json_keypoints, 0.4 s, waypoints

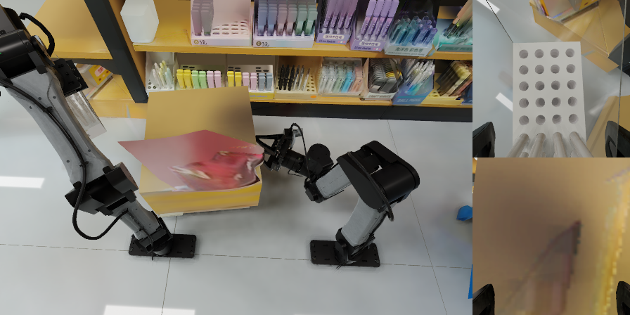R 280 -5 161, 41 91 4, 8 1 -100, 84. L 263 477 393, 47 37 -80, 61 -79 0, 76. Camera -166 40 857, 50 3 -87, 5 -100 0
{"right": {"points": [231.5, -114.8, 156.0, 276.3, -6.0, 213.1, 284.6, -4.8, 109.3]}, "left": {"points": [205.9, 432.6, 489.5, 292.0, 439.0, 393.4, 233.2, 514.6, 393.4]}}

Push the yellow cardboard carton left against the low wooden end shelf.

{"right": {"points": [215.2, -93.5, 158.3, 246.6, 19.2, 216.8, 258.2, 21.6, 113.4]}, "left": {"points": [205.8, 432.6, 489.4, 288.6, 443.4, 393.3, 236.7, 510.2, 393.4]}}
